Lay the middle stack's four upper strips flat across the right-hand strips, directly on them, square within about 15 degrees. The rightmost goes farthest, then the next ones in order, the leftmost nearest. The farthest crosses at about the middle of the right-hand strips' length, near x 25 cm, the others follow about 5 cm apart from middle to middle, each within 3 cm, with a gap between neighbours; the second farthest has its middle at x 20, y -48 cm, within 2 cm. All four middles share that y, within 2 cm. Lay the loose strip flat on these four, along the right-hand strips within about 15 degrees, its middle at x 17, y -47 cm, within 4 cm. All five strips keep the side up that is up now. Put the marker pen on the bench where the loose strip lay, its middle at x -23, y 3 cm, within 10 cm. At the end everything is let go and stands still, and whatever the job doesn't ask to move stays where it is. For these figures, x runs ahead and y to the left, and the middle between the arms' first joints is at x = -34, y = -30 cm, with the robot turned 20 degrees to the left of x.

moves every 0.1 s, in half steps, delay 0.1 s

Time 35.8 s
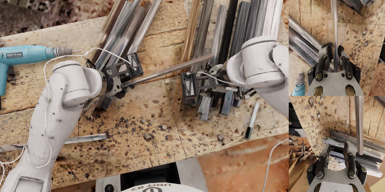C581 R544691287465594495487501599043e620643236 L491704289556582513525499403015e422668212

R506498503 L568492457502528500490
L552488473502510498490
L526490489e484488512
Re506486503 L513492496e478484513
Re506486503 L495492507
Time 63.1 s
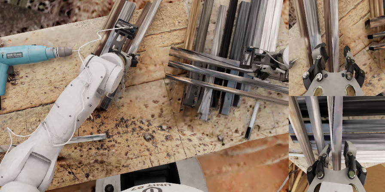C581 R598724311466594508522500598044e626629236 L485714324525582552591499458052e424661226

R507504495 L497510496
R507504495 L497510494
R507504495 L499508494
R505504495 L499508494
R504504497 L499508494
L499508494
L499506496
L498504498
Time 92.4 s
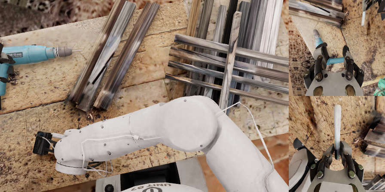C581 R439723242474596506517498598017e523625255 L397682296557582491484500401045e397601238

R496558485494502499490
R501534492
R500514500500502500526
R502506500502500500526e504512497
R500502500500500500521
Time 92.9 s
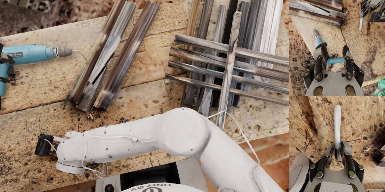C581 R438731240474597505518500598037e523638250 L397682296557582491484500401045e397601238

R502502500498502500505
hold
hold
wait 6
R500484500
R500470500
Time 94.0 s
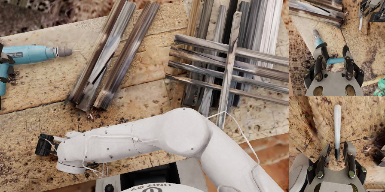C581 R439731240475597504519501598042e525638252 L397682296557582491484500401045e397601238

R501442504
R505422505e523480527
R532410514e548478545
R558410518
R581428531
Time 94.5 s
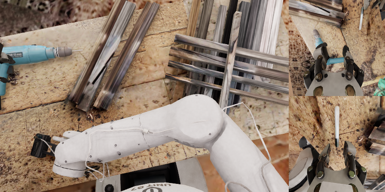C581 R446713241475597504519501598042e532633259 L397682296557582491484500401045e397601238

R587444532
R571466524
R548474517e552496519
R523488507e527504508
R506496503
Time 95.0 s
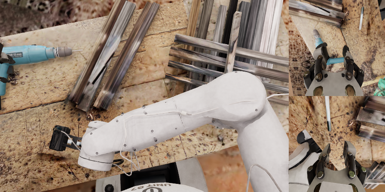C581 R461704247475597504519501598042e547628267 L397682296557582491484500401045e397601238

hold
hold
hold
hold
hold
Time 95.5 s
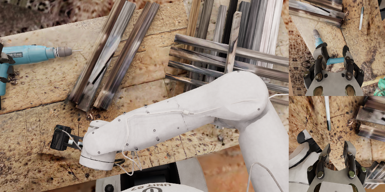C581 R461704246475597504519501598042e548628268 L397682296557582491484500401045e397601238

hold
hold
hold
hold
hold
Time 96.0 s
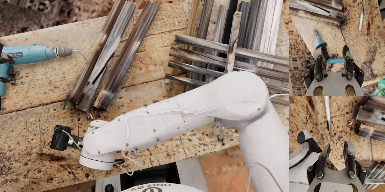C581 R461704246475597504519501598042e548628268 L397682296557582491484500401045e397601238

hold
hold
hold
hold
hold
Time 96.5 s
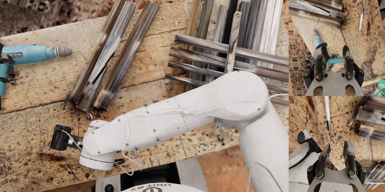C581 R461704246475597504519501598042e548628268 L397682296557582491484500401045e397601238

done
